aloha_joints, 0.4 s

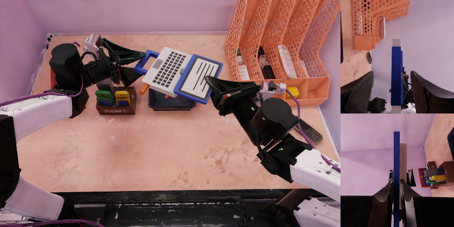R joints 34 63 25 37 12 94, 317 -97 251, 93 36 -4, -6 4 -100, 8. L joints -9 95 50 38 46 -86, 398 97 234, 58 -81 -9, 7 -6 100, 60. Camera -24 18 701, 48 -1 -88, -1 -100 0
[-0.153, 1.661, 0.871, 0.671, 0.805, -1.494, 0.68, 0.586, 1.108, 0.443, 0.639, 0.203, 1.633, 0.09]

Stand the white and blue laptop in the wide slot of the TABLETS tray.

[-0.203, 1.695, 0.934, 0.667, 0.745, -1.515, 0.68, 0.586, 1.108, 0.443, 0.639, 0.203, 1.632, 0.00]
